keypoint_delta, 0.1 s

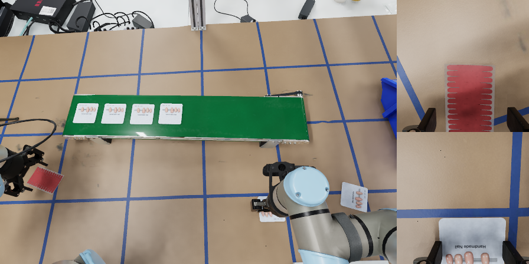R 177 805 100, 0 100 0, 100 0 1, 71. L -550 769 198, 0 100 0, 34 0 94, 79. Camera 811, -5 91 40, 100 5 0

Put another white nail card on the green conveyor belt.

R500489501509499499491499499 L500500500498500496501500505
